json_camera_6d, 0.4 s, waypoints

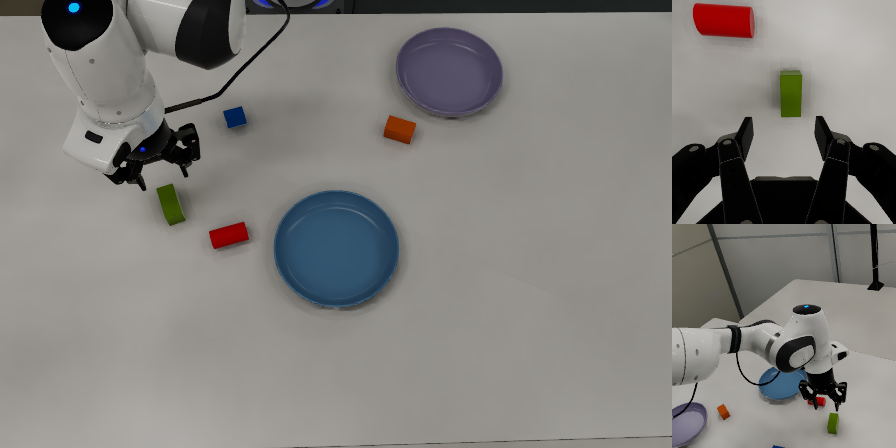R -265 -73 857, -4 39 92, -93 31 -17, 62. Camera 859, 2 -40 -91
{"arm": {"position": [-0.265, -0.073, 0.857], "rotation": [0.355, 0.867, -0.348, -0.934, 0.315, -0.168], "gripper": 0.062}}

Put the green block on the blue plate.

{"arm": {"position": [-0.271, -0.059, 0.873], "rotation": [0.374, 0.850, -0.370, -0.927, 0.336, -0.165], "gripper": 0.062}}
